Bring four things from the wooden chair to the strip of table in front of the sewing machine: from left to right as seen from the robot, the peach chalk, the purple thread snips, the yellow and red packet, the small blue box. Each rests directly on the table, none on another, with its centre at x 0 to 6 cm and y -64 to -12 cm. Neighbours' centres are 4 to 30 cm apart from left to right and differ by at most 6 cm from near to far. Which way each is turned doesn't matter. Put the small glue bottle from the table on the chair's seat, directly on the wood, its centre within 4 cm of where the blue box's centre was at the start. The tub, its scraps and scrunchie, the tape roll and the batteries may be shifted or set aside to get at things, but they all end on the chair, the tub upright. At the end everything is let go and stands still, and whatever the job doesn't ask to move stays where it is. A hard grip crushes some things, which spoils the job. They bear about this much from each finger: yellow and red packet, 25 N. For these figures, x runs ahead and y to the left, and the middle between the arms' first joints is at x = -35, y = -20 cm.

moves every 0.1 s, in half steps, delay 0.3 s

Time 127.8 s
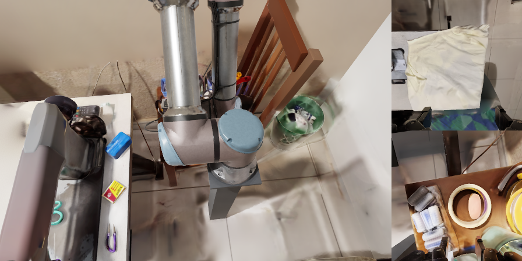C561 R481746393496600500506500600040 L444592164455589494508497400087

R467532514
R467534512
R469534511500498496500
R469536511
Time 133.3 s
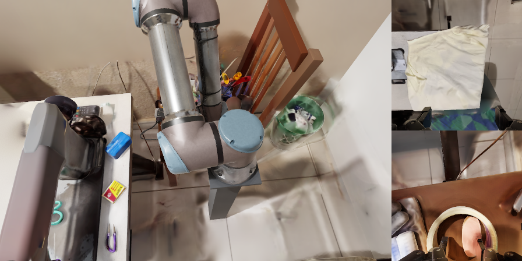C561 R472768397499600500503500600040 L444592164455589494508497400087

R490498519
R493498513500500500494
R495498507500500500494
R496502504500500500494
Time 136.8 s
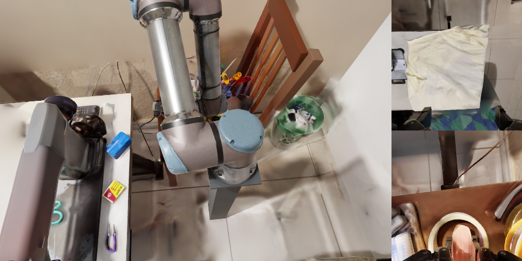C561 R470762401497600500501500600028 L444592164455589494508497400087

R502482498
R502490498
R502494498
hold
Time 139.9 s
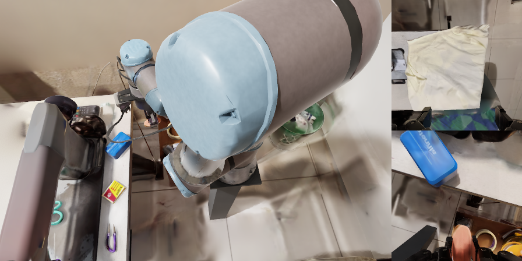C561 R457688362497600499463500593028 L444592164455589494508497400087

R534478422500486500490
R524486443500490500490
R516492464500494500490
R508496479
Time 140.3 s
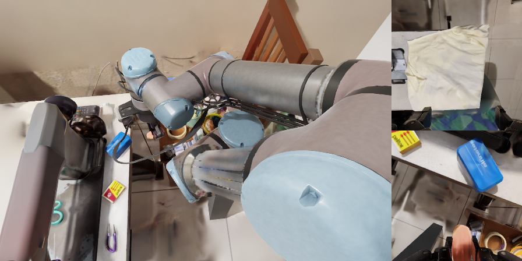C561 R462681347497600499455500589028 L444592164455589494508497400087

R505498487
R501500494
hold
hold
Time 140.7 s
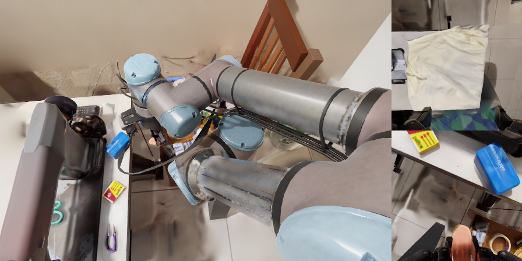C561 R464680342497600499452500588028 L444592164455589494508497400087

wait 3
R498498498
R489494491500496500490
R474490479500492500490
R454484465500486500490
R436478445500482500490
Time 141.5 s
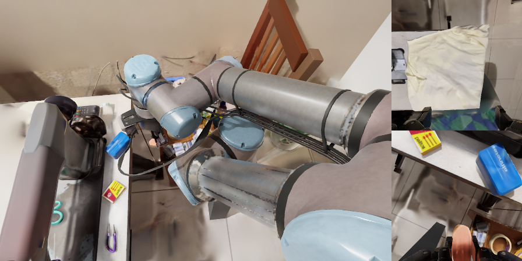C561 R465680341497600498452500588028 L444592164455589494508497400087

R419476422500476500490
R404478398500472500490
R395480369502470500490
R392486339502466500490
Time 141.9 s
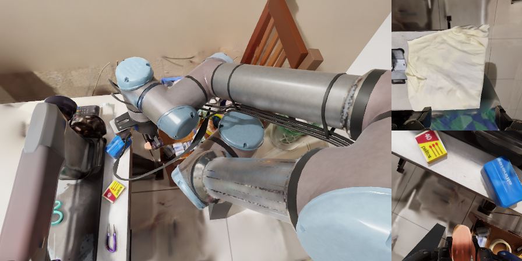C561 R460678337497600498448500585028 L444592164455589494508497400087

R397494310502464500490
R406502283500464502490
R424512259500464502490
R444520245500464502490
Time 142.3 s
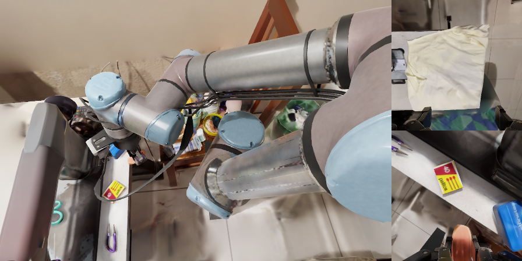C561 R450676325498600498439501579028 L444592164455589494508497400087

R466518298500472502490
R484522299500474500490
R503526301500476500490
R516530297500476500490
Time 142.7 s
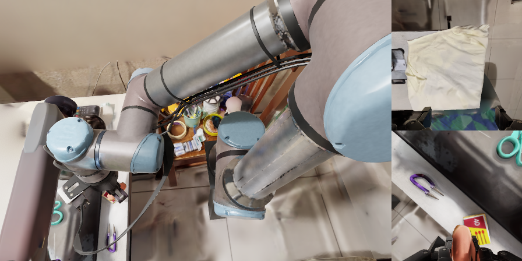C561 R438677295498600498427500568028 L444592164455589494508497400087

R525532306500478500490
R530530332498480502490
R526524372498486502490
R519516417498490502490
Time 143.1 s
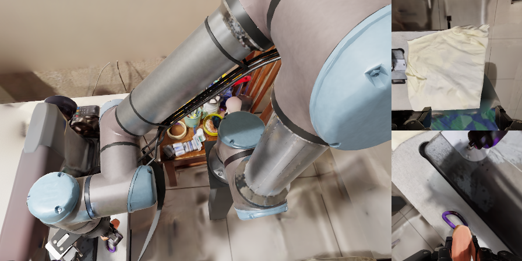C561 R438680274499600498421500561028 L444592164455589494508497400087

R511510453
R505504475
R501502488
R499500494
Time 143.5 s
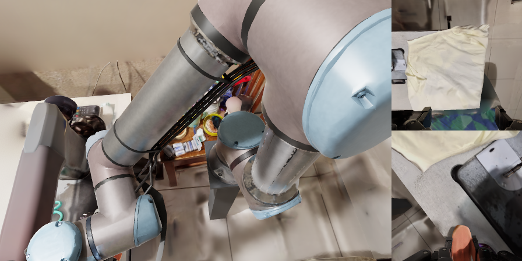C561 R441683255498600497416500554028 L444592164455589494508497400087

R498498496
R496498498
hold
hold
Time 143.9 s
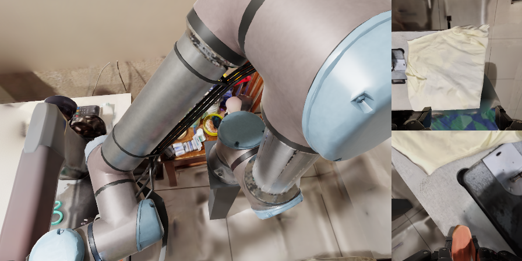C561 R442684253498600497415500553028 L444592164455589494508497400087

hold
hold
hold
R498510496
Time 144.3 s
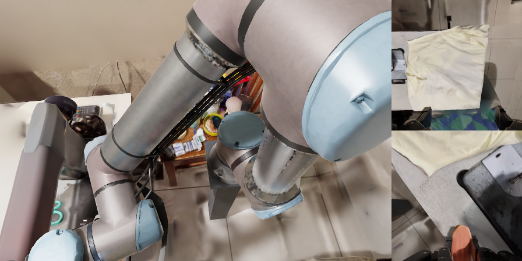C561 R442684252498600497415500553028 L444592164455589494508497400087

R493520489
R490530483
R488536479
R490534479
R490530483
R492526485
R495520489
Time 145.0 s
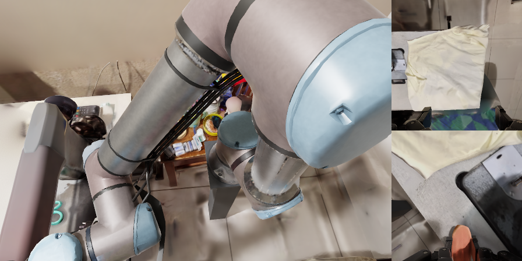C561 R440687251498600497415500553028 L444592164455589494508497400087

R497516490
R497512492
R500508496
R500504496502500500514
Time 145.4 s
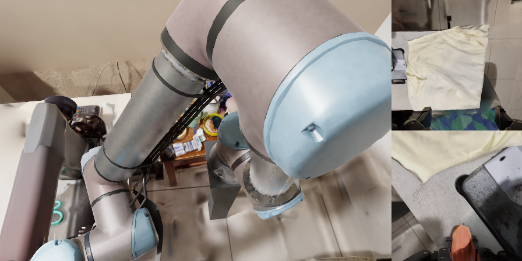C561 R439690249498600497415500553028 L444592164455589494508497400087

R502502498502500500511
R502500498502500500511
R502500500500500500511
R502500500500500500509
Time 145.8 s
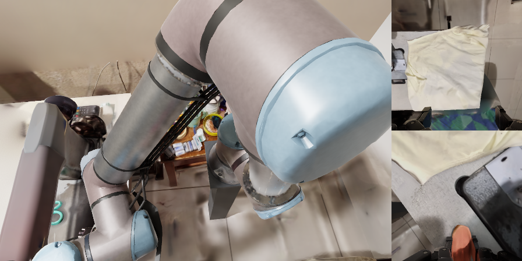C561 R439691249498600497415500553028 L444592164455589494508497400087

hold
hold
hold
hold
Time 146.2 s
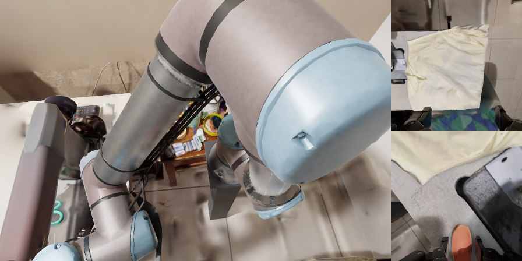C561 R439691248498600497415500553039 L444592164455589494508497400087

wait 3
R503490506
R507480511
R507480513
R514474515
R520472514
R526468513
R528466513
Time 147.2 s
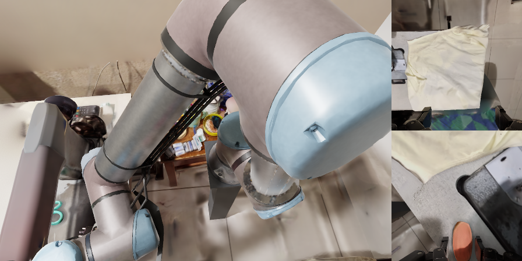C561 R440689249498600497415500553039 L444592164455589494508497400087

R530466515
R528470513
R527470511500500498540
R527468509500500498540
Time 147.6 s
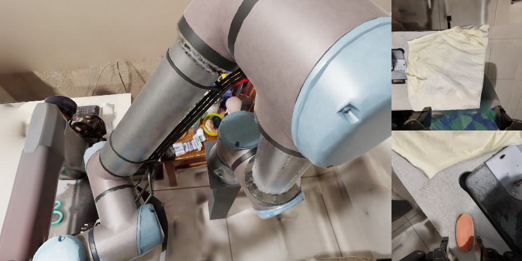C561 R442686251498600497415500553039 L444592164455589494508497400087

R527464509500500498540
R527462509500500500540
R529462509502500500536
R529462507502500500522
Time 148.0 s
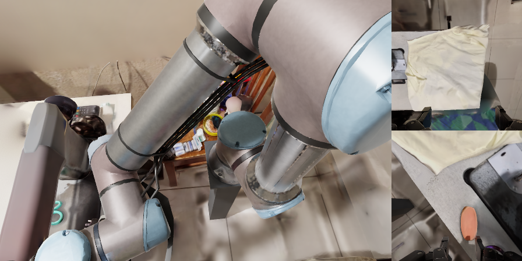C561 R446682252498600497415500553045 L444592164455589494508497400087

R529462507502500500508
R525466507500500500508
R525464507
R523464506
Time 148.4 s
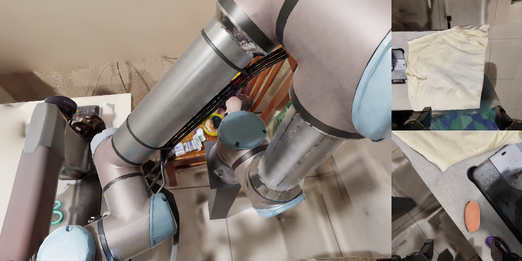C561 R449677253498600497415500553082 L444592164455589494508497400087

R523460506
R523458506
R521456504
R521454504
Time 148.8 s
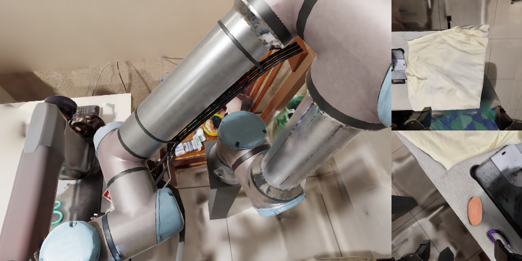C561 R452673254498600497415500553087 L444592164455589494508497400087

R521454504
R519456504
R514468502
R508478501
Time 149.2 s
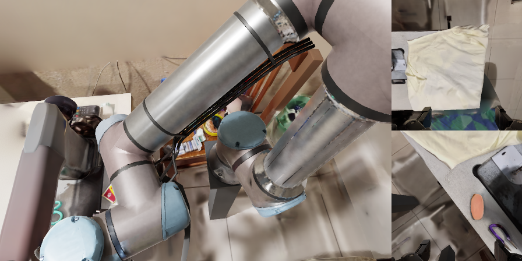C561 R454668254498600497415500553087 L444592164455589494508497400087

R504488500
R502492500
R500496500
hold
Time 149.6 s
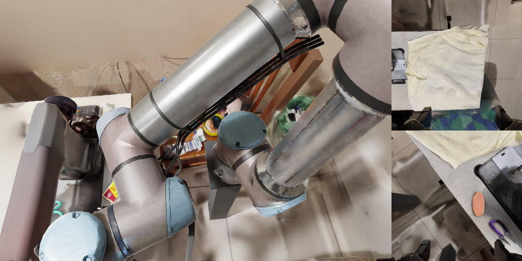C561 R456664255498600497415500553087 L444592164455589494508497400087

hold
hold
hold
hold
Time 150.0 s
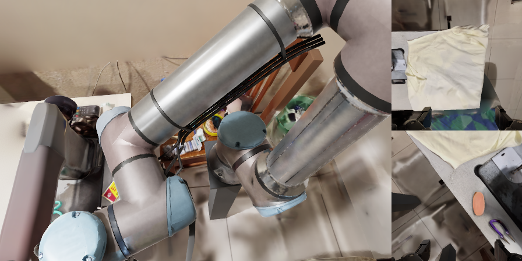C561 R457663255498600497415500553087 L444592164455589494508497400087

hold
hold
hold
hold
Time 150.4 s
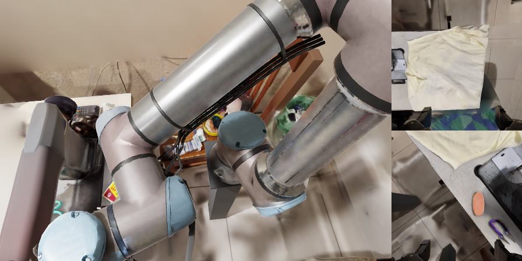C561 R456663255498600497415500553087 L444592164455589494508497400087

hold
hold
hold
hold
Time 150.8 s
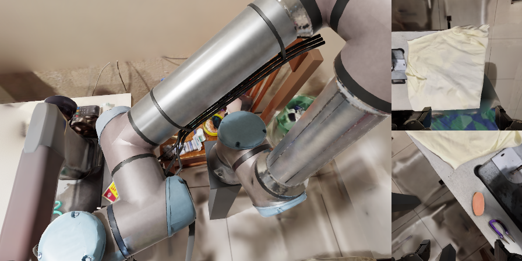C561 R456663255498600497415500553087 L444592164455589494508497400087

hold
hold
